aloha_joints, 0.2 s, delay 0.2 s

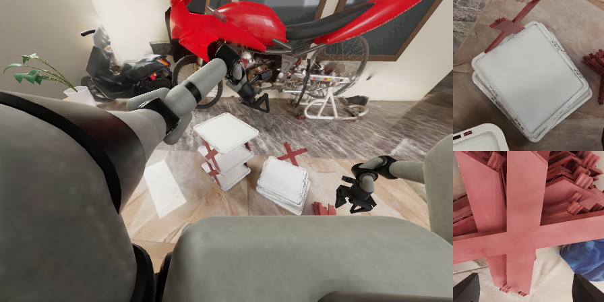R joints -36 71 -60 -73 111 60 19, 290 -447 168, -23 9 -97, -40 -92 1, 53. L joints -60 9 -34 -76 24 63 -57, 600 -90 468, 4 -70 -71, -90 -34 28, 89. Torso joints 35. Base. Camera 63 59 751, 70 0 -71, 0 -100 0
[-1.040, 0.150, -0.585, -1.331, 0.423, 1.108, -0.990, 0.99, -0.626, 1.237, -1.053, -1.281, 1.939, 1.044, 0.339, 0.59, 0.035, 0.000, 0.000, 0.000]

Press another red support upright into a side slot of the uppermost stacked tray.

[-1.040, 0.150, -0.585, -1.331, 0.423, 1.108, -0.990, 0.99, -0.670, 1.209, -1.118, -1.211, 2.010, 1.005, 0.339, 0.60, 0.035, 0.000, 0.000, 0.000]
